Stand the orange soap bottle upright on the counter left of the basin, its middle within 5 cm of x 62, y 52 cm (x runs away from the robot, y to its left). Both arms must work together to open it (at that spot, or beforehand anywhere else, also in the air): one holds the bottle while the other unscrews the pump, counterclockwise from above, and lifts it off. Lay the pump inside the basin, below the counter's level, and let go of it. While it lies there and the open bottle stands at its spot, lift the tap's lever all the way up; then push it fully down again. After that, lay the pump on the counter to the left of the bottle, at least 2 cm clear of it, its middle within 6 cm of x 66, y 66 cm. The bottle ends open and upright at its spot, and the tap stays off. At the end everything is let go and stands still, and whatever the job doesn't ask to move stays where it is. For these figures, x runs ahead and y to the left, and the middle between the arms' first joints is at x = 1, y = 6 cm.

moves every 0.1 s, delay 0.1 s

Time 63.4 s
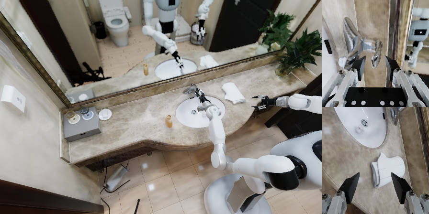C556 R683762437451571551492438578064e803691369 L582777481475526593507597475043e601759318

hold
hold
hold
L500497502500500500486
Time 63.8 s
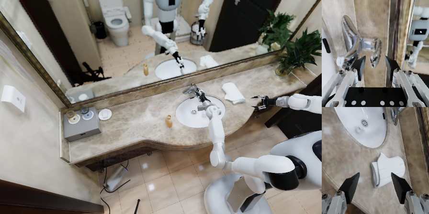C556 R683762437451571551492438578064e803691369 L582778481474526593507597475043e600758319

L500495503500500500486
L499493504500500500490
L499493504
L500493504e490494504
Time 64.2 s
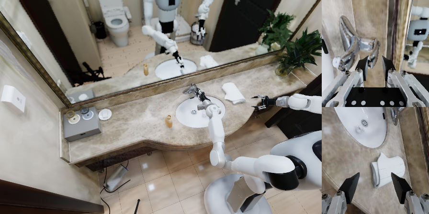C556 R683762437451571551492438578064e803691369 L581776482474526593507597475029e599757320

L500492505e488493505
L499490505
L499490505
L499492505
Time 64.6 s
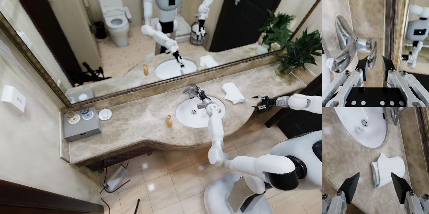C556 R683762437451571551492438578064e803691369 L581773483474526593507597475029e596755321

L499492505
L499494503
L500494504e492494504
L499493505e491493505
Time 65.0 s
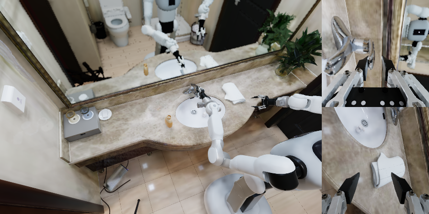C556 R683762437451571551492438578064e803691369 L581772485474527593507596474029e595754323

L498491506
L498492506
L498492506
L499491506
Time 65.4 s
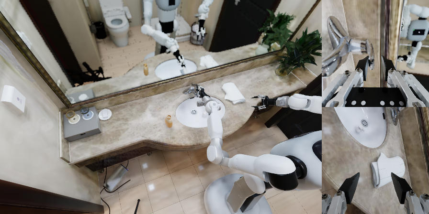C556 R683762437451571551492438578064e803691369 L580770486474526593507596475029e593752324

L499491505
L499490505e493493505
L500489506e492493505
L500488506
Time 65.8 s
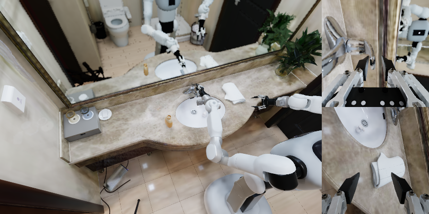C556 R683762437451571551492438578064e803691369 L579769488474527593507596474029e592750326

L499486506
L499483507
L500500500500500500500
L500500500
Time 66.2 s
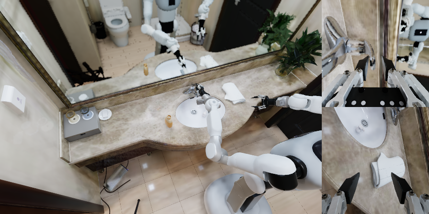C556 R683762437451571551492438578064e803691369 L579769488474529592507596472030e592750327

hold
L500498501
L500498501
L501500499
L502503498502500500500
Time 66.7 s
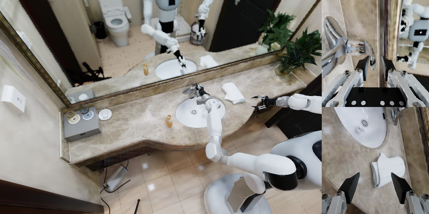C556 R683762437451571551492438578064e803691369 L579769488474528592507596473029e592750326

L502505497
L503507497
L503506496
L503506495
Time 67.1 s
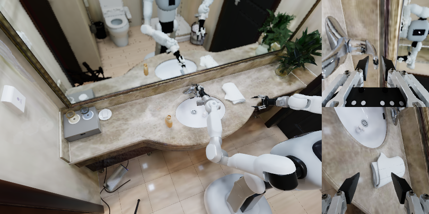C556 R683762437451571551492438578064e803691369 L580771487474527593507596474029e592751325

L503506495
L502506495
L501506494e494500494
L502507494e494500494
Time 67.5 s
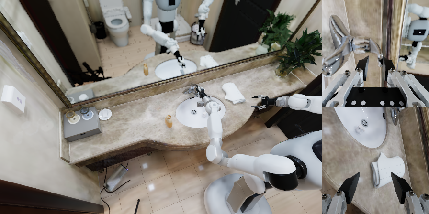C556 R683762437451571551492438578064e803691369 L581772485474526593507597475029e592752324

L501506496
L502507496
L502509494
L503511494
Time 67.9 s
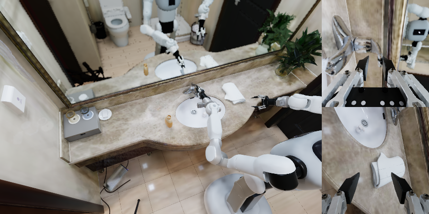C556 R683762437451571551492438578064e803691369 L581773484474526593507597475029e591752322

L503511494
L503511494
L503512493
L502511494
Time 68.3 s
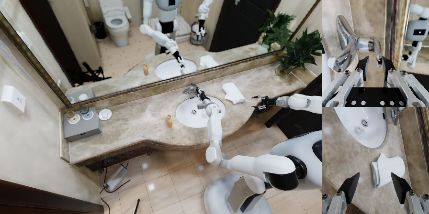C556 R683762437451571551492438578064e803691369 L582775482474526593507597475029e591753321

L502511495
L502511495
L502512495
L502513495
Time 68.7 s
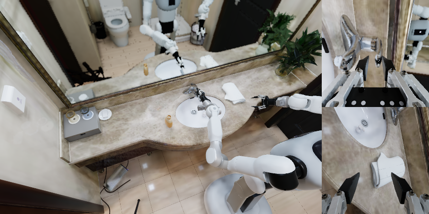C556 R683762437451571551492438578064e803691369 L582778481474526593507597475029e592754319

L501513495
L501513495e496500496
L502514494e496500496
L502516494
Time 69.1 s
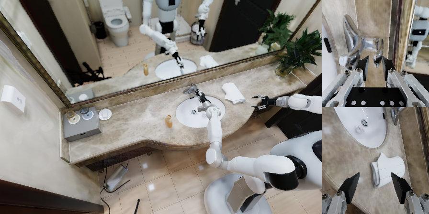C556 R683762437451571551492438578064e803691369 L583779480474524594507597477029e591754319

L502518493
L500500500500500500500
hold
L500502499
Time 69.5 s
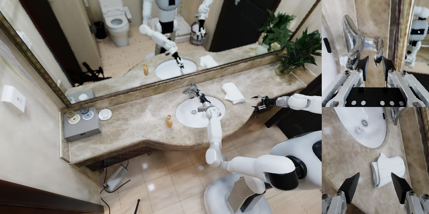C556 R683762437451571551492438578064e803691369 L583779480474524594506597477029e591754318

L500503499
L500503499
L504499490498500500510
L506496482497500499510
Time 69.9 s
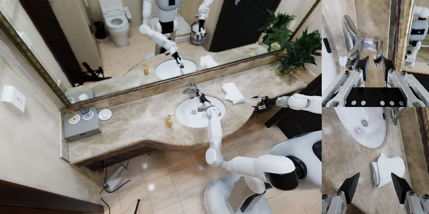C556 R683762437451571551492438578064e803691369 L582779479474525593507597476031e590754317

L514496475497501502507
L519498471496502505500
L525504476492504510500
L525506484489504514500
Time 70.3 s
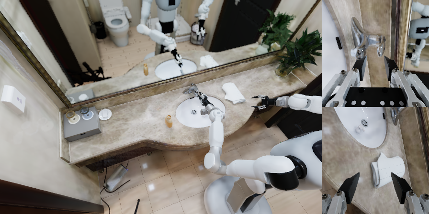C556 R683762437451571551492438578064e803691369 L588779469473530591498595468038e587754311

L524506491489505514500e497496506
L522507493489505514500e499497508
L521511493488505514500
L522510495488507514500
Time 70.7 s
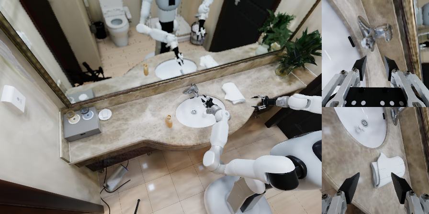C556 R683762437451571551492438578064e803691369 L596783465471540587476585453038e584751314

L518511495488507514500
L514513495488507514500
L513516495488507513508
L511518495488507513508e503496512
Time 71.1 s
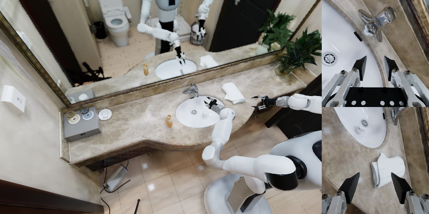C556 R683762437451571551492438578064e803691369 L602788463470548582454569443040e583748319

L511519496488508513510e504497512
L510520496487508512506
L507521496487508513509
L507521497488509513506
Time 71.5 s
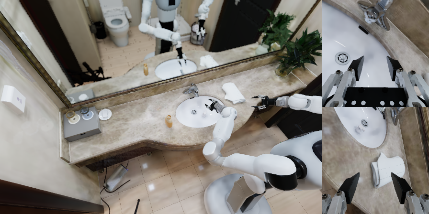C556 R683762437451571551492438578064e803691369 L606796461470557576436547439051e583745325

L507523496487510512510
L505522496487510511507
L504523497488510511510
L505525496488510511507
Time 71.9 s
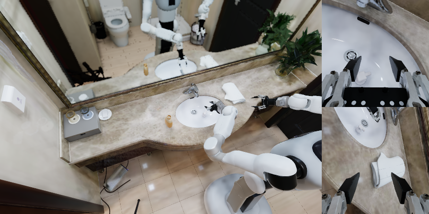C556 R683762437451571551492438578064e803691369 L609806460471565570421525444062e585742331

L505525496488510510510
L504523497489509509507
L502517498492506506500e508500507
L502514498495504504505e507503503
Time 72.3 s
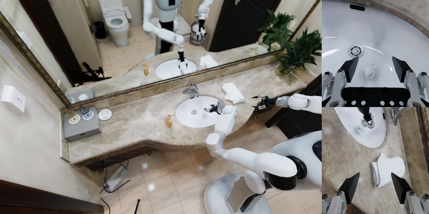C556 R683762437451571551492438578064e803691369 L611815459471572563412506453072e587740335

L501514498497503502500
L501514498497502501500
L501511498498502501500
L503509498498502501500
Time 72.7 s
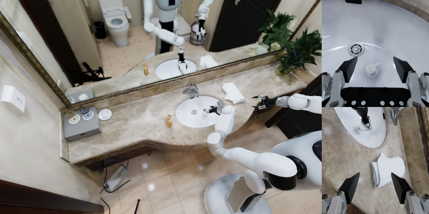C556 R683762437451571551492438578064e803691369 L611819459472573562411503455075e589741337

L502509498
L502509499498501501500
L501509499498502502500
L501505499
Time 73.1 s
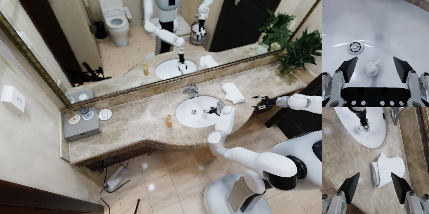C556 R683762437451571551492438578064e803691369 L612822458472574561410500457075e590741337

L501502499
hold
hold
hold
hold
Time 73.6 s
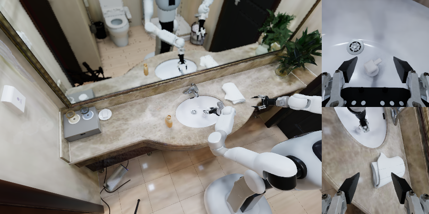C556 R683762437451571551492438578064e803691369 L612823458472574561409500458075e590741337

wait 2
L498513495497500498500
L497525491493500496500
L495519493495499498500
L496516496496499498500
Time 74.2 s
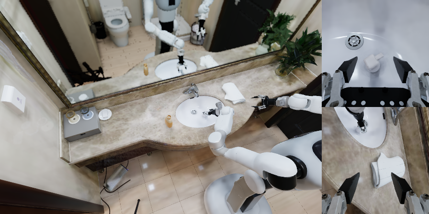C556 R683762437451571551492438578065e803691369 L611829456474578556409500458075e591741338

L499520496495500497500
L497520495494499498500
L497511497497499499500
L499508500498500498500
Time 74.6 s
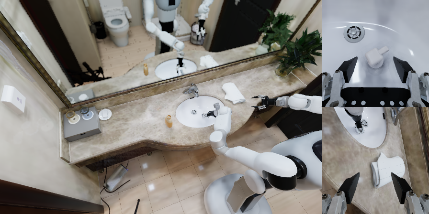C556 R683762437451571551492438578065e803691369 L611836454476583551409500458075e594741340

L498510500497500498500
L498510500497499499500
L500508501
L500508500498500499500e501493507
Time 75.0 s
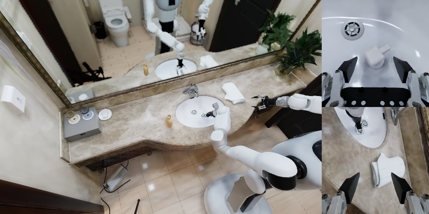C556 R683762437451571551492438578065e803691369 L611839454477585548409500458075e595741341

L498508499498500498500e499492508
L497506501
L498506500499499500500
L500503500499500500460
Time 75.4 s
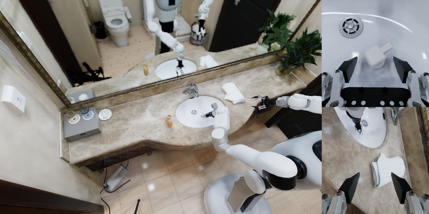C556 R683762437451571551492438578065e803691369 L610842454478586546410500457075e596739343

L501501500499500499460
L499500500500500499460
L499500500500500500460
L499500500500500500463
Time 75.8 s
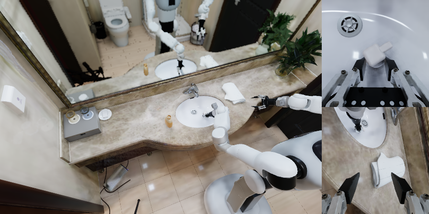C556 R683762437451571551492438578065e803691369 L611842454479587545409500458037e597739344

L499500500500500500463
L499500500500500500463
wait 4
L497486496500498500490
L495473492
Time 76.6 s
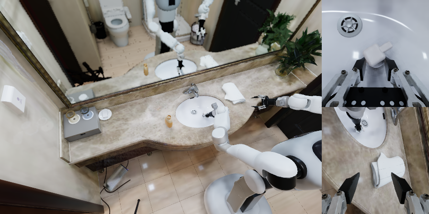C556 R683762437451571551492438578065e803691369 L610841453478587545410499457037e594739343

L497457491501497499490
L500449490501496499490
L497446490501497499490
L493447489501497499490
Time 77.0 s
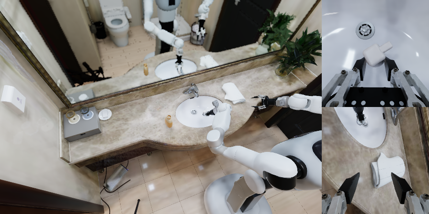C556 R683762437451571551492438578065e803691369 L606823448475587543413499452037e585736338

L482452488501496500490
L479457488501497500490
L476466489501497499490e473480489
L476472491501497499490e474478491
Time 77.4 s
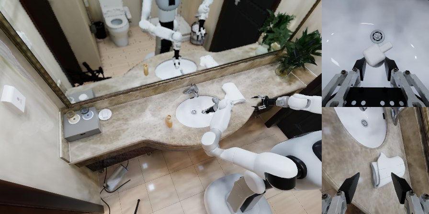C556 R683762437451571551492438578065e803691369 L597806442474587542416500446037e575732333

L473475491
L475477490501498501490
L474477490501497500490
L476477491500497500490e481478491
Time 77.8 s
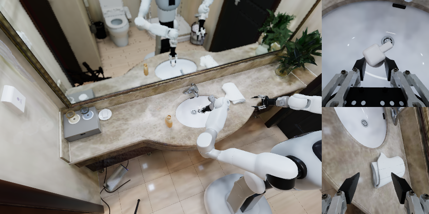C556 R683762437451571551492438578065e803691369 L586797438472587541417500444037e566724328

L473477491500497500490e480475492
L473476492501497501490
L473478490
L475478490500498500490
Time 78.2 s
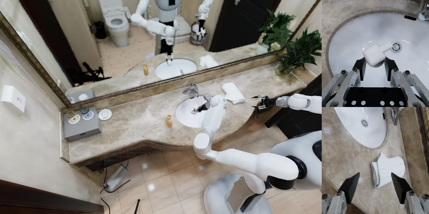C556 R683762437451571551492438578065e803691369 L575788434470586540420500440037e559716324

L473477491500497500490e484476489
L475477491500497500490e485473490
L473476491501497500490
L474478490501497500490
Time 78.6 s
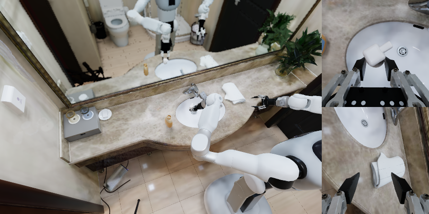C556 R683762437451571551492438578065e803691369 L563779430468587539422500437037e554708319

L473479490
L472480491500498500490e489478488
L470482490500497500490e490476487
L468484490
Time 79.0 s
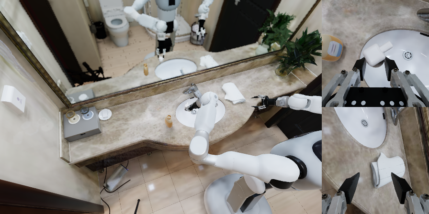C556 R683762437451571551492438578065e803691369 L552771426467586538425500434037e550702313

L468489489
L467492489500498500490
L465493489
L466495490e494486485
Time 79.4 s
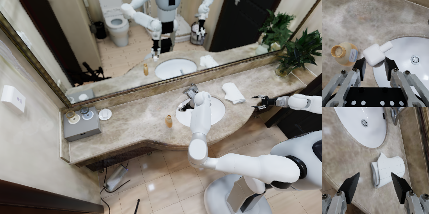C556 R683762437451571551492438578065e803691369 L539768422466587537425500433037e547697306

L465497489e495485485
L464498488
L464499488
L464500488
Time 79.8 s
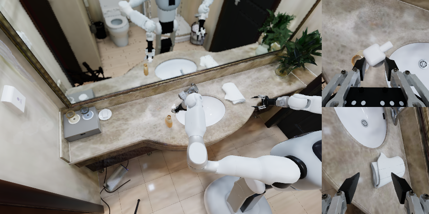C556 R683762437451571551492438578065e803691369 L526767418466586537425500433037e545693302

L465499488
L464499488e497475492
L463498488
L462497488
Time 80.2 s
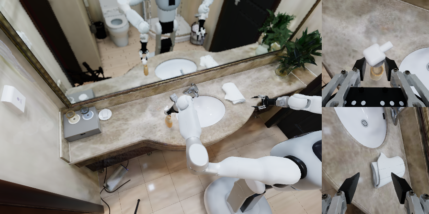C556 R683762437451571551492438578065e803691369 L511767413467587538425500434037e544686298

L462498488
L462498488
L463502488
L465506490
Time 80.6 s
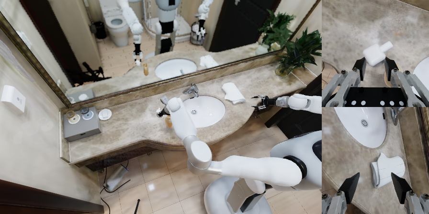C556 R683762437451571551492438578065e803691369 L497767409467586538426500433037e544679298

L469516491
L473523493
L482531496e502503516
L488535498e503504518
